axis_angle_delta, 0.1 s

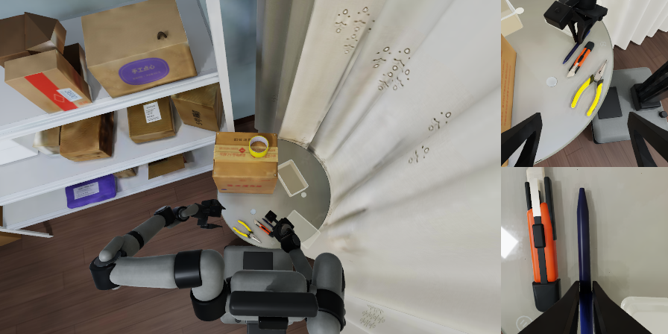R 242 -75 18, 18 31 -93, 75 -66 -7, 11. L 261 174 220, -10 -74 -67, -99 12 1, 73. Camera 75 49 1333, 35 0 -94, 1 -100 0

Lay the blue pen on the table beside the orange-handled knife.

right position: -0.1 0.0 0.0; gripper: 2.0
left position: 0.0 0.0 0.0; gripper: 7.4
